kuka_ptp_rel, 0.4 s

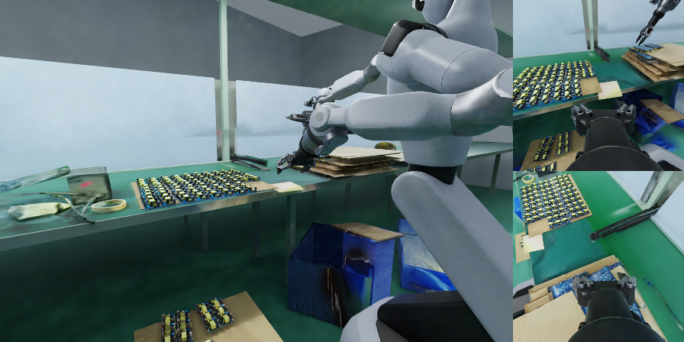R joints -136 -78 64 40 89 -23 -60, 712 -113 142, 17 36 -91, 90 -43 0, 90. L joints 121 -71 -70 -137 -27 30 28, 297 321 90, 78 -23 -58, -27 -96 1, 90. Camera -366 862 259, 84 -51 -19, -52 -85 0

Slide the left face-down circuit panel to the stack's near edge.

R: PTP_REL {A1 -2.16, A2 0.23, A3 0.20, A4 0.79, A5 0.26, A6 1.17, A7 2.55}
